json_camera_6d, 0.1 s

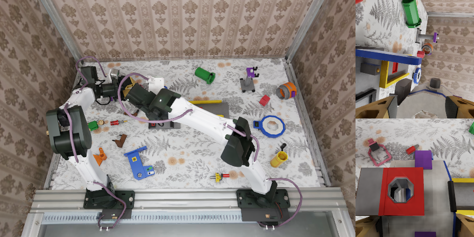R -76 -74 880, -1 -29 96, 100 -3 0, 56. L -191 -134 973, 90 -17 41, 23 -60 -76, 42. Camera 948, -3 -49 -87
{"right": {"position": [-0.076, -0.074, 0.880], "rotation": [-0.027, -0.955, -0.295, 1.000, -0.030, 0.004], "gripper": 0.056}, "left": {"position": [-0.191, -0.134, 0.973], "rotation": [-0.377, -0.779, 0.501, 0.229, -0.603, -0.764], "gripper": 0.042}}

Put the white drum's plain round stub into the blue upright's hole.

{"right": {"position": [-0.072, -0.068, 0.908], "rotation": [-0.032, -0.963, -0.267, 0.999, -0.026, -0.026], "gripper": 0.015}, "left": {"position": [-0.189, -0.135, 0.972], "rotation": [-0.374, -0.780, 0.501, 0.232, -0.602, -0.764], "gripper": 0.041}}
